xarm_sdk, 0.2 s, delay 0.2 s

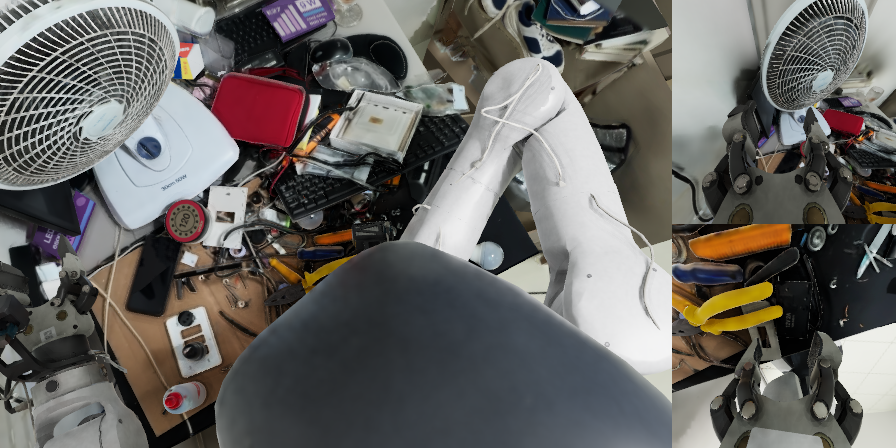R 195 -135 74, 19 -14 -97, -56 -83 1, 67. L 474 210 413, 96 -26 -4, -26 -97 0, 60. Camera 166 -6 1009, 18 -15 -97, -63 -78 0
right.set_servo_cartesian([195.0, -135.4, 73.9, 179.5, -13.3, -34.0])
right.set_gripper_position(474)
left.set_servo_cartesian([473.8, 210.0, 413.1, -176.0, -87.5, -19.1])
left.set_gripper_position(425)

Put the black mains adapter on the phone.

right.set_servo_cartesian([190.0, -143.5, 72.4, 177.2, -14.8, -35.1])
right.set_gripper_position(481)
left.set_servo_cartesian([473.8, 210.1, 413.1, -175.3, -87.5, -19.9])
left.set_gripper_position(436)
